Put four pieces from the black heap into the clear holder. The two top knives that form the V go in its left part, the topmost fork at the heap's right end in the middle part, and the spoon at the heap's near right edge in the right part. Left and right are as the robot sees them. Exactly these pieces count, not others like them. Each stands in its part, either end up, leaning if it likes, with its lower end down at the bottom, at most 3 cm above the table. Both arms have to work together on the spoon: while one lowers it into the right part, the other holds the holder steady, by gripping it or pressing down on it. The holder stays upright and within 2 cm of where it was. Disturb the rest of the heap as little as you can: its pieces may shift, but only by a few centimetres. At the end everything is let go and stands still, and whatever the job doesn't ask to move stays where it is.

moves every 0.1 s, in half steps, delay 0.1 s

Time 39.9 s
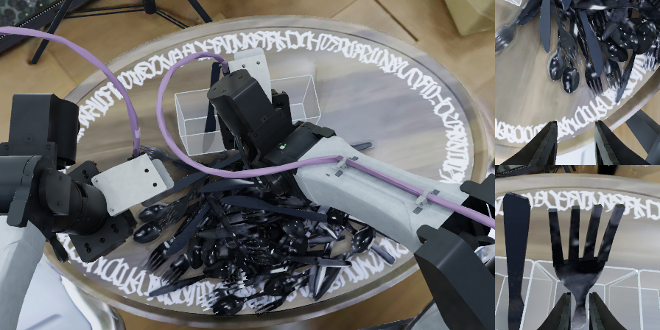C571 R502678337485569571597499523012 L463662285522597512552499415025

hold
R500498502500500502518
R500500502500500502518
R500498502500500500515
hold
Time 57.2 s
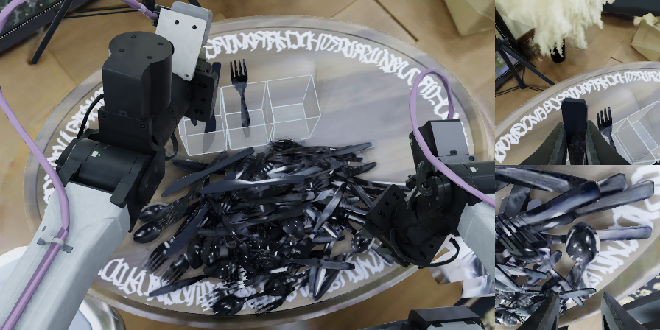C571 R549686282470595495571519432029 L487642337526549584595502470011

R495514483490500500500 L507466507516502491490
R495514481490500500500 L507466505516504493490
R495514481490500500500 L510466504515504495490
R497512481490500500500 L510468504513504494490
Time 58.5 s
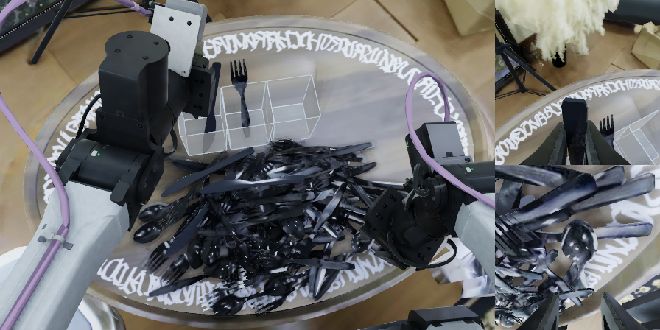C571 R548687280470595493571517432029 L487640339526545585596500471011

R499504492 L507482497507504497490
R499504492 L507484495506502499490
R499504492 L505486495
R499504494 L503486494
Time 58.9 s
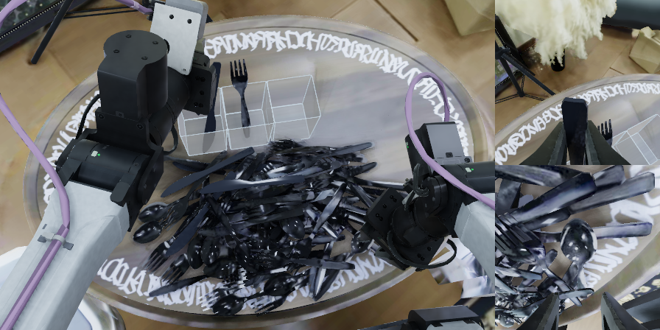C571 R548688280470595492571517432029 L487639339527543586595500470011

R499502496 L501486496
L501486496
L501486496
L501486496
L501486496
L501488496
L501488496
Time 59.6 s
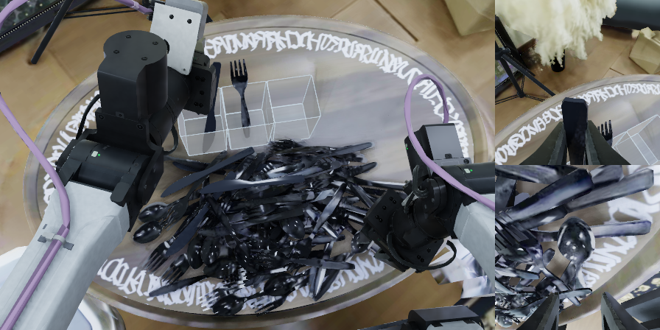C571 R548688280470595492571516431029 L487639339527543586595500470011

L501488496
L501490496
L501490496
R492514497495500503500 L499520494
R485528493491500506500 L498550489
R485530495493500507500 L498554489
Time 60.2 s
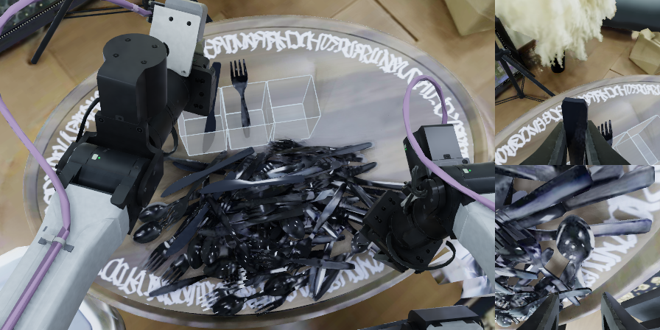C571 R548689279469595489571515431029 L487641338527543586595500470011

R484530501497500508500 L499556492
R484528507501500506500 L502550498507502497490
R483530507501500506500 L502560498507502497490
R486520510 L504546503
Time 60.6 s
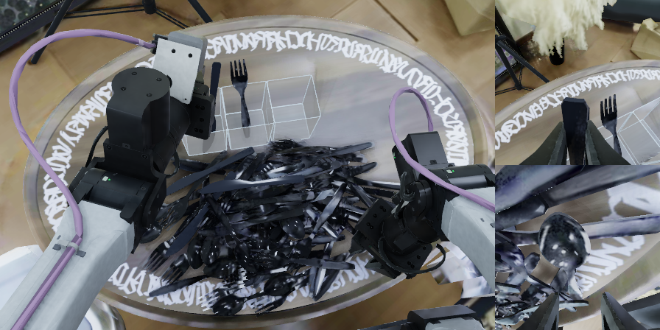C571 R545694276467593484571513431029 L486652335527544586595500470011

R490516512 L505542507
R492512513 L506534509
R492514509 L507542507
R493512507 L507544505
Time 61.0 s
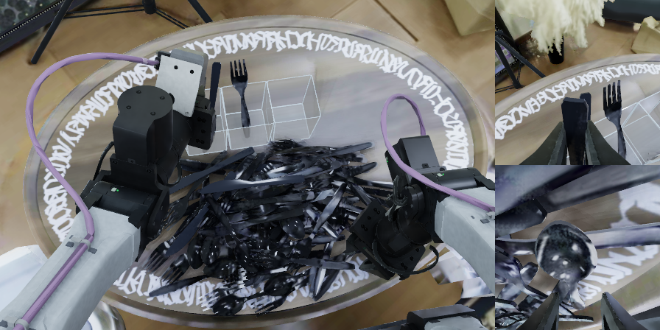C571 R544697276466592484571514431029 L486659335527542587595500470011

R494510509 L505538505
R496508510 L505528505
R497506508 L505524505
R497506506 L506526503
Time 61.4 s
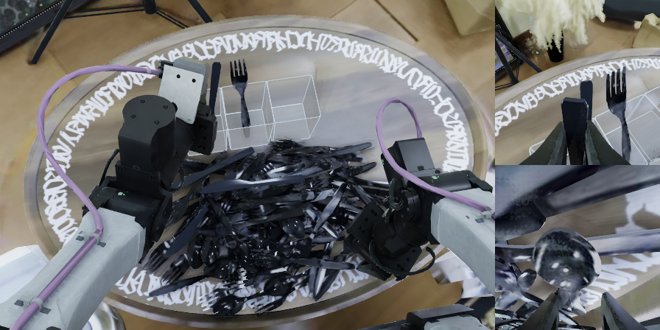C571 R543699276465593484571515431029 L486663335527541587595500470011

R495506505 L504530503
R495508505 L504532503
R497506506 L504528503
R499504506 L504522501
